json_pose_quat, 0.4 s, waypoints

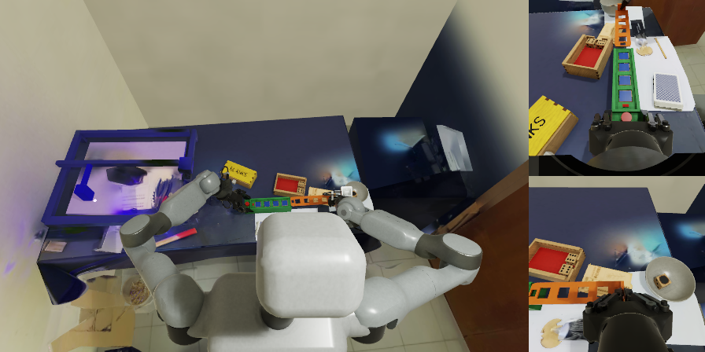R 534 -289 74, 56 -1 -83, 4 -100 4, 6. L 518 86 30, 3 -61 -79, -100 -4 0, 54. Camera -87 24 1347, 50 0 -86, -1 -100 -1
{"right": {"position": [0.534, -0.289, 0.074], "rotation": [0.012, 0.955, 0.026, 0.295], "gripper": 0.006}, "left": {"position": [0.518, 0.086, 0.030], "rotation": [0.225, 0.682, -0.655, 0.235], "gripper": 0.054}}

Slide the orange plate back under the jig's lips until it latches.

{"right": {"position": [0.534, -0.283, 0.064], "rotation": [0.009, 0.954, 0.026, 0.299], "gripper": 0.000}, "left": {"position": [0.517, 0.085, 0.027], "rotation": [0.228, 0.682, -0.655, 0.232], "gripper": 0.013}}
